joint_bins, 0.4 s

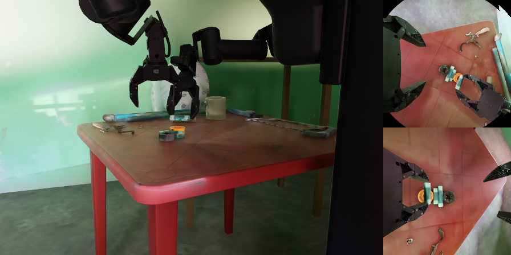R joints -44 -39 59 -98 13 28 79, 431 -92 62, -12 32 -94, 95 32 -1, 71. L joints -62 46 -69 -113 115 70 51, 386 88 117, 23 -24 -94, -71 -71 1, 108. Camera -271 818 257, 57 -80 -20, -81 -58 0

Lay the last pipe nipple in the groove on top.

128 133 127 129 129 140 125 70 123 134 124 124 130 126 125 255
